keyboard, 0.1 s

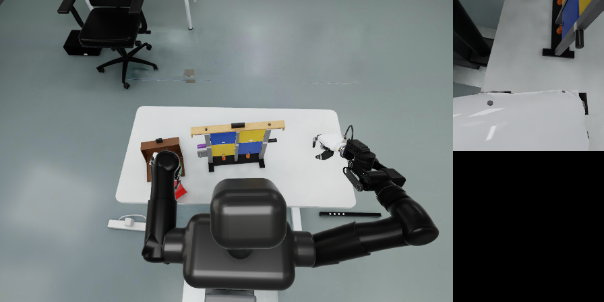R 367 912 483, -50 87 -1, -15 -7 99, 38, tips -54 108 197, -55 181 186, -64 128 153, -84 130 144, -104 131 134. L -340 1168 516, -10 99 -11, -17 9 98, 60, tips 39 112 194, 41 193 191, 56 130 159, 76 134 150, 96 137 141. Camera 1190, -1 88 47, 100 1 0

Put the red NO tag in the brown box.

R> z4 L> f1 x45
